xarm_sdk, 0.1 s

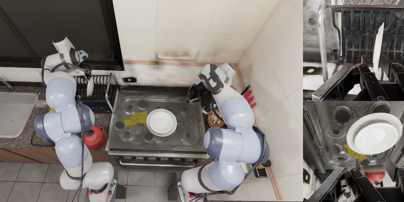R 510 -258 322, -10 54 -84, -99 -3 10, 48. L 630 463 347, 3 -10 -99, -4 99 -11, 31. Camera -95 -1 1251, 53 -1 -85, 3 -100 3
right.set_servo_cartesian([510.1, -257.5, 322.5, 173.4, 32.6, -91.9])
right.set_gripper_position(467)
left.set_servo_cartesian([630.3, 463.5, 346.6, -173.9, 1.5, -177.4])
left.set_gripper_position(297)

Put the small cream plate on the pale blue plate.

right.set_servo_cartesian([510.0, -257.8, 322.3, 173.4, 32.5, -91.9])
left.set_servo_cartesian([652.1, 484.9, 328.5, -173.3, 2.6, -181.5])
left.set_gripper_position(296)
